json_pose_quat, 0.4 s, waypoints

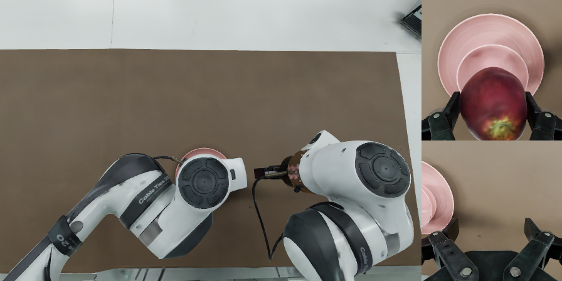R 473 -190 154, 0 8 -100, 7 -99 -8, 87. L 456 12 128, 0 1 -100, -58 -81 0, 73. Camera 469 5 759, 15 -2 -99, 0 -100 2
{"right": {"position": [0.473, -0.190, 0.154], "rotation": [0.041, -0.998, -0.037, 0.000], "gripper": 0.087}, "left": {"position": [0.456, 0.012, 0.128], "rotation": [0.003, -0.952, 0.306, 0.002], "gripper": 0.073}}

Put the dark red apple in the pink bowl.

{"left": {"position": [0.453, 0.014, 0.111], "rotation": [0.004, -0.952, 0.307, 0.002], "gripper": 0.034}}
